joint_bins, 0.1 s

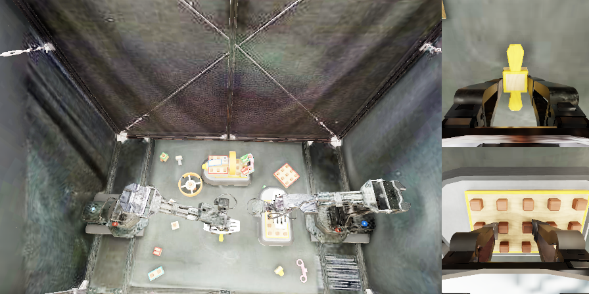R joints 0 -15 36 0 68 1, 1 -211 140, 0 -1 -100, -100 1 0, 45. L joints -6 26 2 -1 63 -97, -61 25 46, 0 1 -100, 0 -100 -1, 31. Camera -219 19 1228, 44 2 -90, 3 -100 0

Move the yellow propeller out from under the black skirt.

128 128 128 128 128 128 0 123 123 136 128 125 123 0
